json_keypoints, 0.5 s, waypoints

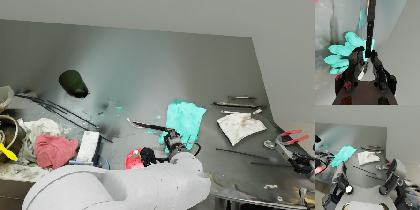R 459 -347 241, 92 26 -28, 26 -96 -5, 120. L 513 -2 68, 77 25 -59, 53 28 80, 17. Camera 237 15 738, 50 6 -86, 11 -99 0
{"right": {"points": [348.4, -378.7, 274.8, 440.8, -279.6, 244.2, 477.3, -414.8, 237.5]}, "left": {"points": [421.1, -31.8, 139.8, 522.6, 2.8, 83.1, 503.2, -7.4, 53.8]}}

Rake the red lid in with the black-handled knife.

{"left": {"points": [354.1, -13.9, 140.4, 450.9, 18.1, 76.4, 440.2, 12.5, 60.5]}}
